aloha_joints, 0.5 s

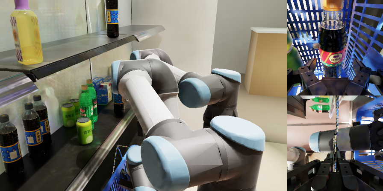R joints -223 -6 114 -297 44 96, 299 -102 21, -1 99 -11, 0 -11 -99, 6. L joints -237 -10 123 -231 -96 -145, 349 -90 -177, 17 -45 -88, 98 -1 19, 76. Camera 77 765 584, 25 -91 -34, -97 -26 0
[-4.138, -0.181, 2.141, -4.025, -1.677, -2.533, 0.90, -3.897, -0.100, 1.988, -5.184, 0.767, 1.684, 0.07]

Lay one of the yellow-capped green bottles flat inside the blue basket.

[-4.138, -0.487, 2.451, -3.939, -1.615, -2.525, 0.90, -3.897, -0.100, 1.988, -5.184, 0.767, 1.684, 0.00]
